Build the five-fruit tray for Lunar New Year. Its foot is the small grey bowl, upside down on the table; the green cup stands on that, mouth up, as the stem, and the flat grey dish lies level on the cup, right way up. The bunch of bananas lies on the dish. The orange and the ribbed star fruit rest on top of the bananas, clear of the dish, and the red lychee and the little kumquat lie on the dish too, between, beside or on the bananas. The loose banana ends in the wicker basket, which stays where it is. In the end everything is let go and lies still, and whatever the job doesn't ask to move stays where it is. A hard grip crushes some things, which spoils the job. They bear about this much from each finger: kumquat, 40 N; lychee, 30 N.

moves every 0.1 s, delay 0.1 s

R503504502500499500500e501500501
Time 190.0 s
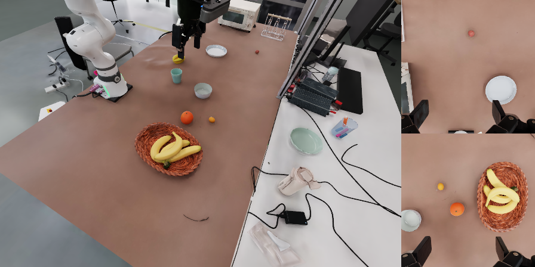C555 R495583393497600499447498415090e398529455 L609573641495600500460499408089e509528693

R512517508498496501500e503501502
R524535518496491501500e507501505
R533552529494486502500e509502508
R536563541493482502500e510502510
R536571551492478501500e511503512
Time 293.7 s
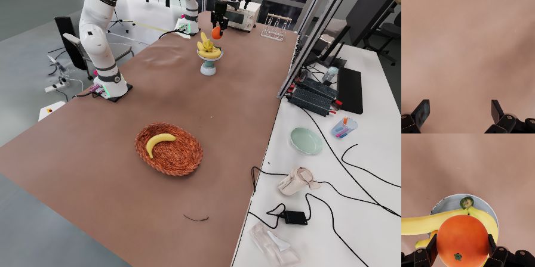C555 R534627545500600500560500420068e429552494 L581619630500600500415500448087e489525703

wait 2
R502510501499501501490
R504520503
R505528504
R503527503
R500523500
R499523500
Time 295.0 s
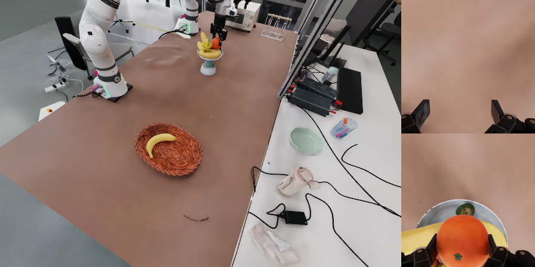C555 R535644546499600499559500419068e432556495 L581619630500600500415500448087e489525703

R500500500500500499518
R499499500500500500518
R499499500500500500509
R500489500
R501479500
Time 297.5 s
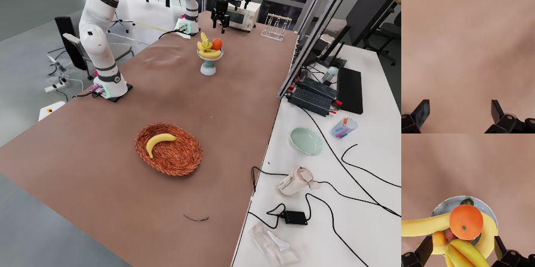C555 R536625546499600499559500419086e430554495 L581619630500600500415500448087e489525703

hold
hold
hold
hold
hold
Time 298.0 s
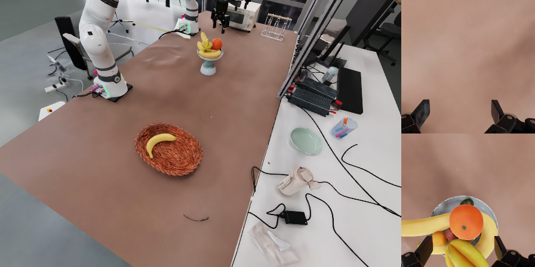C555 R536625546499600499559500419086e430554495 L581619630500600500415500448087e489525703

done
